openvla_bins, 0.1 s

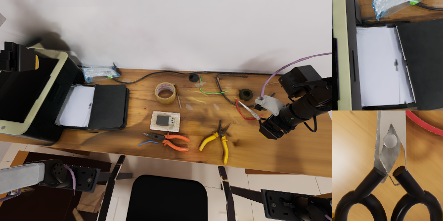R 383 58 490, 6 43 90, 78 -59 22, 63. L -397 -130 355, 10 -6 99, 99 10 -9, 94. Camera 559, -6 -43 -90

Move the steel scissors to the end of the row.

130 135 124 129 134 140 61 128 128 128 128 128 128 255
